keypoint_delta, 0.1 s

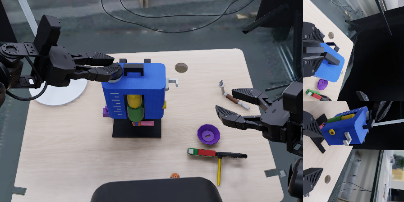R 194 665 420, -64 44 63, 70 0 71, 64. L -104 612 494, 74 52 42, 49 0 -87, 29. Camera 906, 0 84 54, 100 0 0

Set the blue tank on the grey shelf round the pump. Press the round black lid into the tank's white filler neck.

R500500500497500497503500503 L485480491503499496499499504
